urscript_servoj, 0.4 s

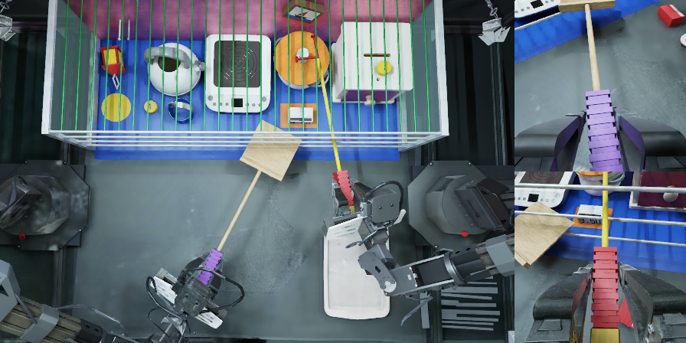R joints 30 -4 47 -58 78 142, 44 -192 124, 81 24 -53, 21 -97 -12, 23. L joints -40 20 16 55 74 -122, -116 73 94, 67 -43 -60, -56 -83 -2, 21. Camera -1 -7 853, 9 -2 -100, 0 -100 2
servoj([0.5299, -0.0736, 0.8138, -1.0049, 1.3673, 2.4850]) # right
rq_move(156) # right
servoj([-0.6941, 0.3492, 0.2781, 0.9525, 1.2870, -2.1327]) # left
rq_move(165) # left

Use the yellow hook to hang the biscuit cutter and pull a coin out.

servoj([0.4995, 0.0956, 0.7246, -1.0973, 1.3943, 2.4900]) # right
rq_move(255) # right
servoj([-0.8290, 0.4295, 0.1333, 0.8459, 1.4367, -2.1647]) # left
rq_move(255) # left
